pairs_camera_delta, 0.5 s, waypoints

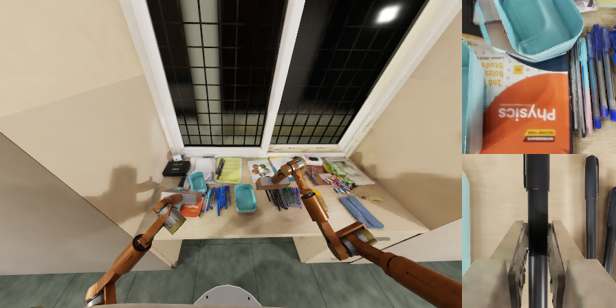R 210 208 773, -5 50 86, 99 -5 9, 9. L -214 205 679, 1 16 99, 100 7 -2, 84. Base. Camera 737, 1 -78 -63

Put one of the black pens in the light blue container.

R: position x=-108 y=+13 z=-6 rotation rx=-1.5 ry=+0.8 rz=+1.0 grip=-6 | L: position x=+1 y=+0 z=+0 | base forward=+0 left=+0 turn_left=-0.2
